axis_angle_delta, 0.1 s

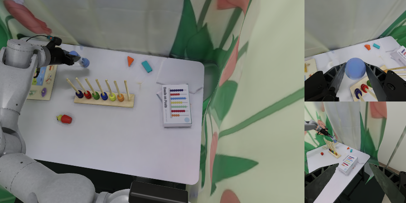R 348 -279 306, 61 67 -42, 69 -71 -13, 78. L 524 427 197, 51 -35 -78, -35 -92 18, 45. Camera 92 16 1092, 31 6 -95, 17 -98 0

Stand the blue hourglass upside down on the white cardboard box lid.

right position: 0.0 1.3 -0.2; rotation: 0.41 -0.08 0.91 2.7
left position: -0.3 -0.8 1.0; rotation: -0.62 -0.56 -0.55 2.6; gripper: 0.0
